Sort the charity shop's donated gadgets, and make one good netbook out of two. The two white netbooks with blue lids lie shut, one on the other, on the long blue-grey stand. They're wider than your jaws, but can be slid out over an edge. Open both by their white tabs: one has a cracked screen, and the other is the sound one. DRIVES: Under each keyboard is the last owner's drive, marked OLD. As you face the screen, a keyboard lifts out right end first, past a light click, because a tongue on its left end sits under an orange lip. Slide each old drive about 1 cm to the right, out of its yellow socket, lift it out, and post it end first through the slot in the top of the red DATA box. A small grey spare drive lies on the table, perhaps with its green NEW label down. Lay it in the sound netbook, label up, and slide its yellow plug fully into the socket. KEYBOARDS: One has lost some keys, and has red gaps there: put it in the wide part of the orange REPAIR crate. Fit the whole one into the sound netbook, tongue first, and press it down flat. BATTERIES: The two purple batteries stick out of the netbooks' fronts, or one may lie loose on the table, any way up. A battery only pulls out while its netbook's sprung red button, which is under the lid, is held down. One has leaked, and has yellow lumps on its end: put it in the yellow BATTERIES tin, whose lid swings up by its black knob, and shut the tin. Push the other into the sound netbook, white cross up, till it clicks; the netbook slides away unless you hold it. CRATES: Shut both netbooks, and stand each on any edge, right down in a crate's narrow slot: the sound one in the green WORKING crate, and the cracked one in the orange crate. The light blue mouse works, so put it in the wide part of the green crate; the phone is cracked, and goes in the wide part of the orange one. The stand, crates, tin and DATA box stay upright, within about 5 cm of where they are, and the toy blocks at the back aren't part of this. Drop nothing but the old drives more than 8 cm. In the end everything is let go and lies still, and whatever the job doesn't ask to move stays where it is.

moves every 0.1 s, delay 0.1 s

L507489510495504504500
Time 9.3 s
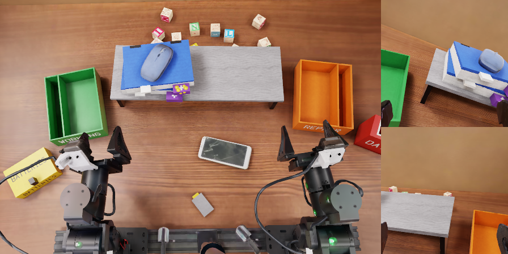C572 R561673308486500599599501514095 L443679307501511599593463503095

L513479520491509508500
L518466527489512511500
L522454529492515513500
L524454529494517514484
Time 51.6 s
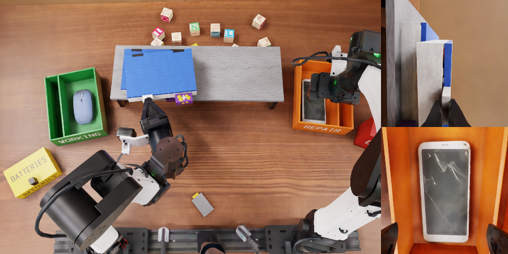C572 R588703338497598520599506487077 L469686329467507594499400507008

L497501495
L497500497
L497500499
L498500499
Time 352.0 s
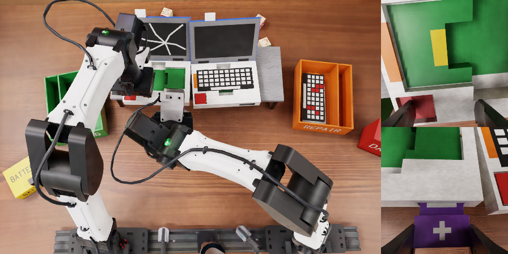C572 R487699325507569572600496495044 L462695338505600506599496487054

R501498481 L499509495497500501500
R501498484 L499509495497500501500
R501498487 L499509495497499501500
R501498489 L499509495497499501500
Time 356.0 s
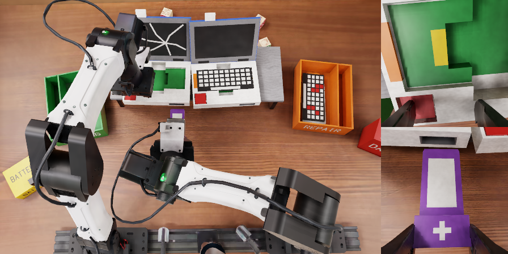C572 R487699307506570571600496495044 L462695338505600506599496487054

R515486509499498501490 L498490496503500500500
R530471518499496501490 L498472497509500499500
R542470518499494500490 L500462498512500498500
R549482516498494497490 L502454500515501497500
R547498509496492494490 L503450503517501496500
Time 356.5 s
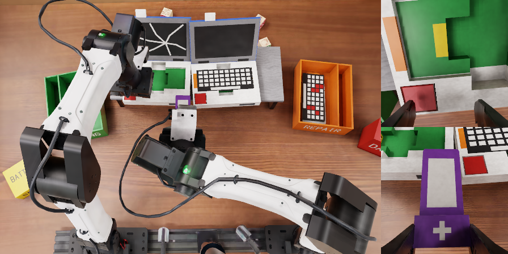C572 R493685312498567575600504498044 L462691337506599510599496487054

R547511502495491493490 L511460505515506496500
R548515497496491494490 L518472506511511496500
R549518494496491494490 L524482506509515497500
R534519494496493494490 L520484506507513497500
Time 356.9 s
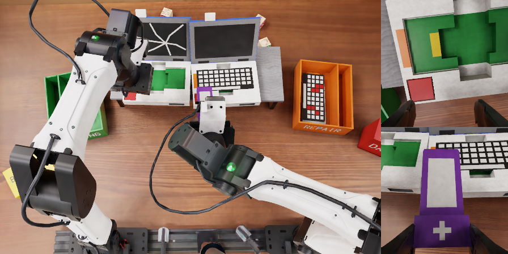C572 R508681314494565576600504504044 L464684338508598520598496482054

R533521494498491494490 L522486506507514497500
R536524493501490494490 L524487508507515496500
R547525491503489493490 L530488509507517495500
R533522492500490493490 L524489507506514496500
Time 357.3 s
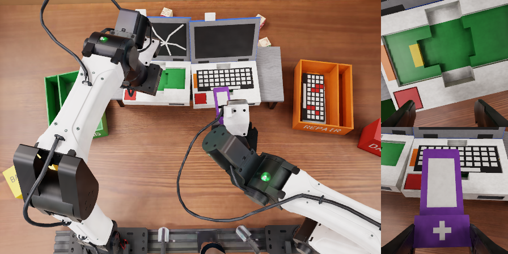C572 R519681313489560579599504511044 L469684339511597523595496469054

R528530487498491492490 L525490509506514496460
R526539483498492493490 L527489511507515495460
R533545479498493494490 L531490512507518495467
R524536484497495495490 L525487511506514495485
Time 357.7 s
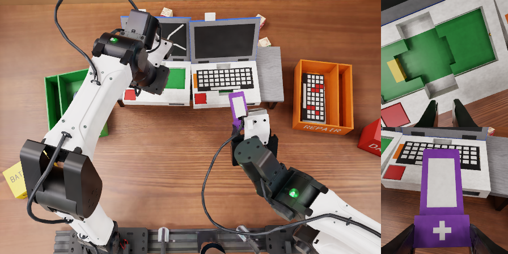C572 R529684310485555583599501517044 L475685340516596523590496457008

R520538485496495495490 L529486512507516495500
R520544484496495495490 L535486514508518494500
R520545484495496495490 L534486513508517495500
R513539494495496496490 L537488512508520494500
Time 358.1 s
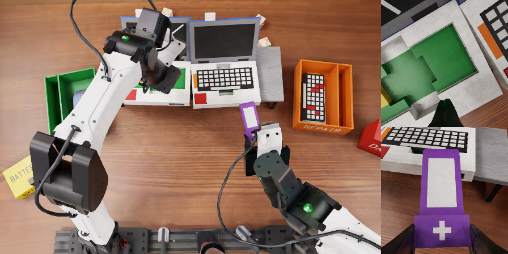C572 R536691306484552584598499520044 L482686342520595522583495444000

R506534504495497497490 L540487514509523494500
R504532502493497496490 L546487516509526493500
R503533495490496494490 L550488515509527493500
R503527492492497496490 L550488515509528493500
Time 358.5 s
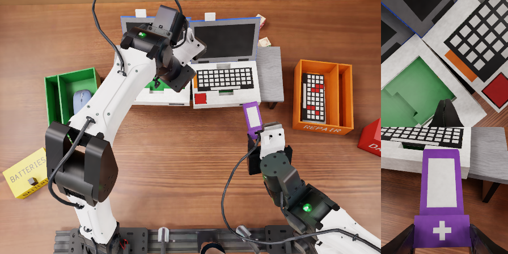C572 R538694308484550585598498520044 L493688345527594521570496429000

R503523493493498497490 L548487514510528493500
R503523493493498498490 L545487512509527493500
R503522493493498498490 L540487510508524493500
R503518494494498498490 L535486508507521493500
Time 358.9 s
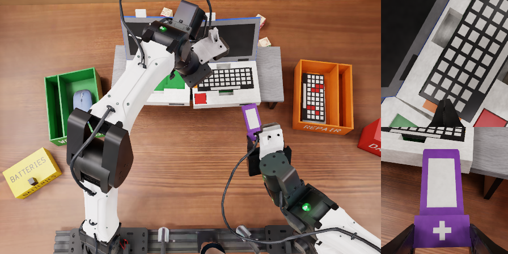C572 R538697308483552584598497521044 L505690349535592518550498413000

R501511497497499499490 L525485504506515494500
R501506498 L522484503505513494500
R501503499 L521484504505512495500
L522485505505511495500
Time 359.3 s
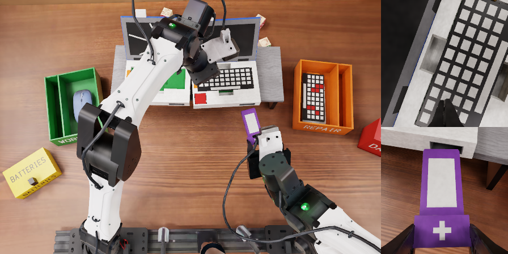C572 R539700307483556581597497523044 L511690350539591516538500407000

L521487503504510495500
L520486502504510495500
L519485503504509494500
L519485503504509494500
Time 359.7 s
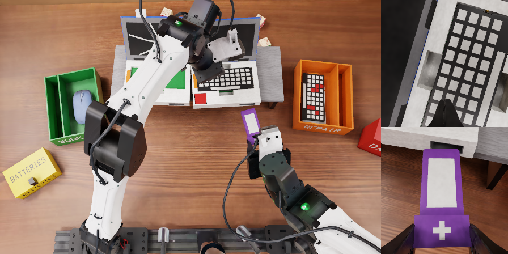C572 R539700307483556581597497523044 L514691351541590514531501405000

L517485502503508495500
L515486501503507495500
L513485501503505495500
L511485500503504495500
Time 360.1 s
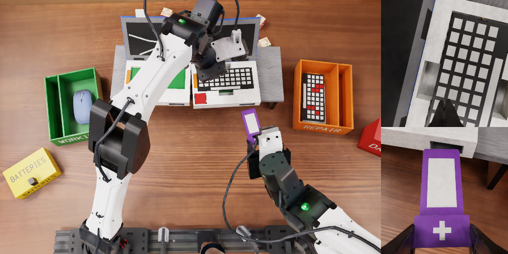C572 R539700307483556581597497523044 L516691352542590513526502404000

L511485501502504495500
L510485501502504495500
L510485501502503495500
L508487500502503496500
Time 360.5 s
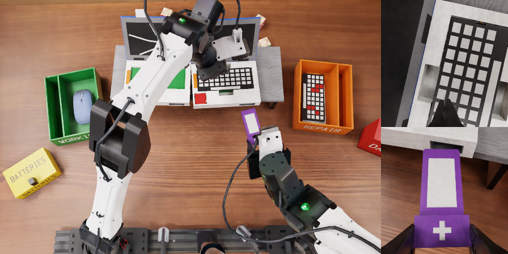C572 R539700307483556581597497523044 L517690352544589513525502403000

L506491499501502497500
L503494499
L501497500
L500498500
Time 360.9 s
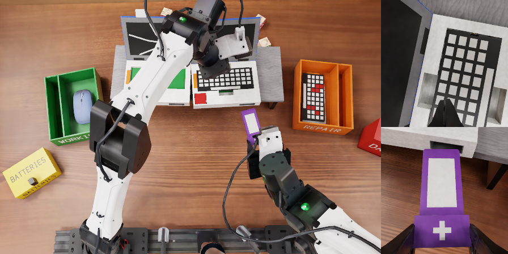C572 R539700307483556581597497523044 L519688352547588513523502403000

L499498500
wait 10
R499502503 L501508500
R499504505502500501490 L503515500
R500505504 L502515499
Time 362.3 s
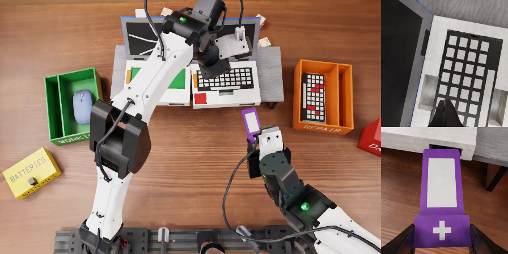C572 R539700308483554582598497522044 L520689352547587513523503403000

R500508503500499499490 L501514497498499501500
R499506505501498500490 L500514497498499502500
R498505503 L500512497
R498506499499497499490 L500513497498499502500
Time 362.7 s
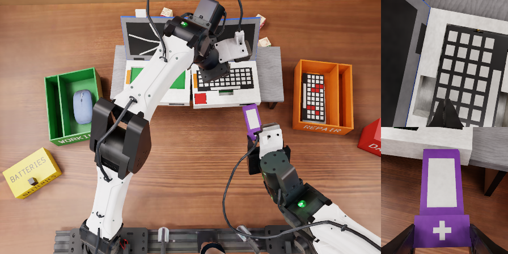C572 R539701310484552584598497520044 L520692352547588512523502403000

R496503498499497500490 L499514498498499503500
R495501499 L498515498497499503500
R495501499 L498516498497499504500
R496501499 L497519498497499504500
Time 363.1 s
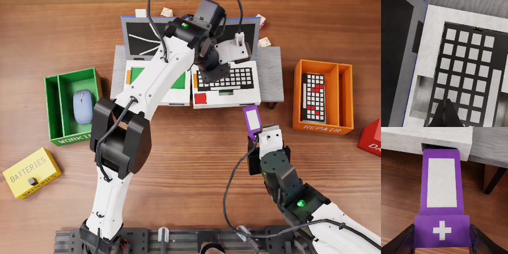C572 R540703310484553584598496521044 L520693352546588512522501403000

R496500499 L497522498496499505500
R497500499 L497522497496499504500
R498500500 L497522498496499504500
L498521497496499504500
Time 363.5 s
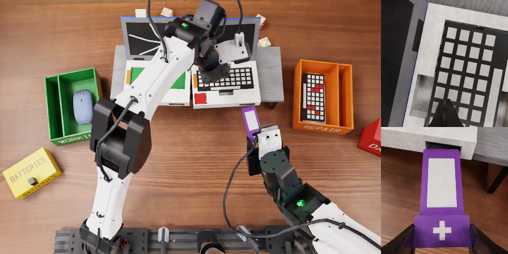C572 R539703309483553583597497522044 L519694352546588512523502403000

L498521498496499504500
L498520498496499504500
L498520498496499504500
L498520498496499504500
L498520498496499504500
L498519498497499504500
R500499502 L498519498497499503500
R500498505 L498519498496499503500
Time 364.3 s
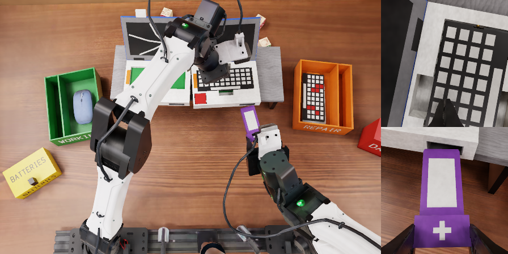C572 R539703309482553583597497523044 L519694352546588512523501403000

R499498507501500500490 L498519498496499503500
R499496509 L498519498497499504500
R498496506 L498519498497499504500
R498495504 L498519498496499504500
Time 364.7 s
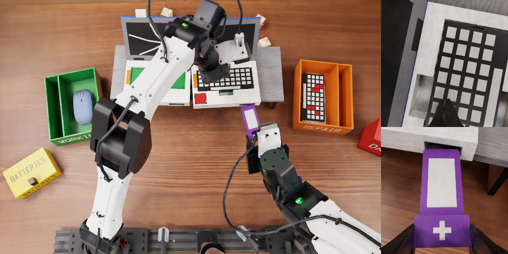C572 R539704311483553583597496523044 L519694352546588512523501403000

R499493505495499499490 L498519498496499503500
R500492505488499498490 L498519498496499503500
R499491506490500499490 L498519498497499503500
R497491505496500501490 L498519498497499504500
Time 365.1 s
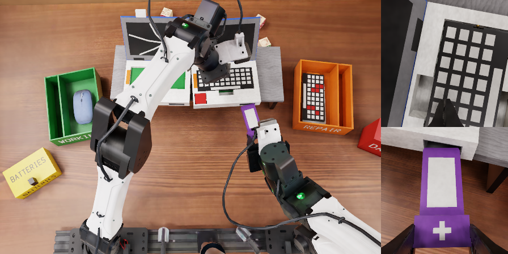C572 R539703311484559579597495524044 L519694352546588512523501403000

R497495503 L497519497496499504500
R498497502 L498519497496499503500
R499497502 L498519498496499503500
R499497502 L498519497496499503500
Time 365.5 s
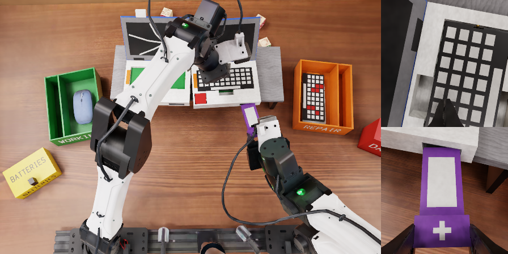C572 R539702312484561578597495524044 L519694352546588512523501403000

R499497502 L498519498497499504500
R499498502 L498519498496499504500
R499498501 L497519498496499504500
L498519498496499503500
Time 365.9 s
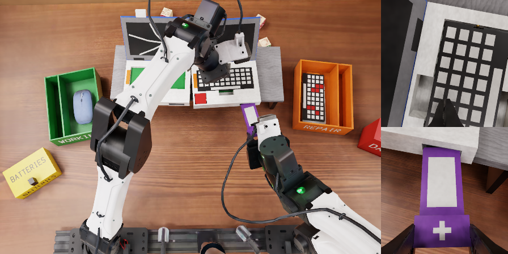C572 R539702312484562577597495524044 L519694352546588512523501403000

L498519497497499503500
L498519497497499503500
L497520497497499504500
L497520497496499504500
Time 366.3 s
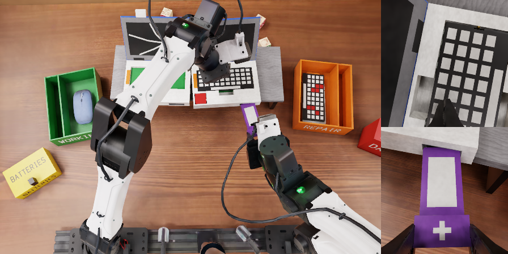C572 R539702312484562577597495524044 L520694352546588512523502403000

L497519497496499504500
R500497502496501500490 L497519496496499503500
R501494503493501500490 L497519497496499504500
R501493505491501500490 L497519497496499504500
R501493505491501500490 L497519497496499504500
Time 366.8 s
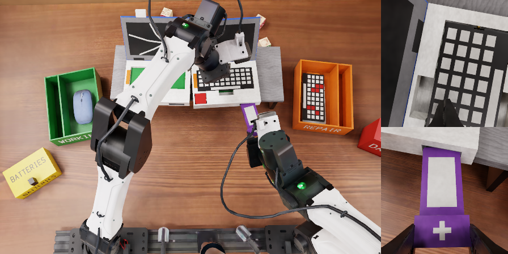C572 R539701312485567573597496524044 L520694352546588512523502403000

R501496504494501500490 L497519497496499504500
R501498503 L497519497496499504500
R498500503500505500490 L497519497496499503500
R496500503500508500490 L497519497496499503500
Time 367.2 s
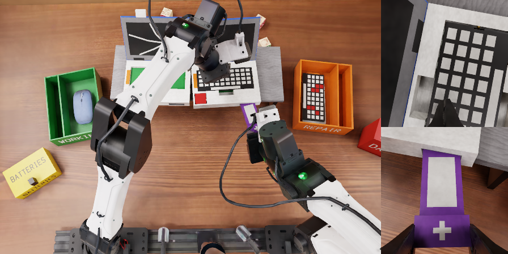C572 R539699313485572568597498524044 L520694352546588512523502403000

R496500503500511499490 L497519496496499504500
R495500502501512499490 L497519497496499504500
R497500501501510499490 L497519497496499504500
R496500501501510500490 L497519497496499504500
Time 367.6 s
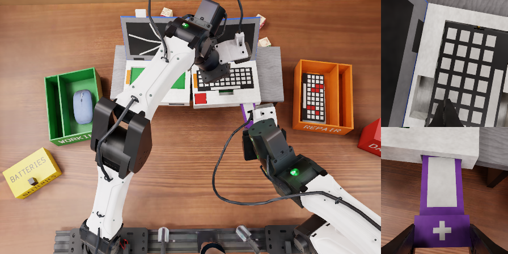C572 R537699314491572569599499515044 L520694352546588512523502403000

R495500501501510500490 L497519497496499504500
R497500501501508499490 L497519497496499504500
R499500500501505499490 L497519497496499503500
R500500500501503499490 L497519497496499503500
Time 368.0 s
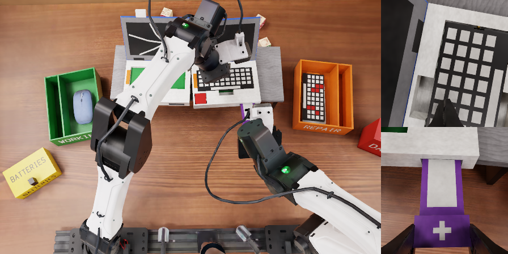C572 R536699314496572569600499507044 L520694352546588512523502403000

L497519496496499504500
L497519497496499504500
L497519497496499504500
L497519497496499504500
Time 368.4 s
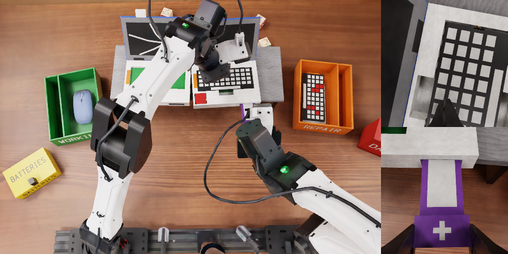C572 R535699314497572569600500505044 L520694352546588512523502403000

L497519497496499504500
L497519497496499503500
L497519497496499503500
L497519497496499504500
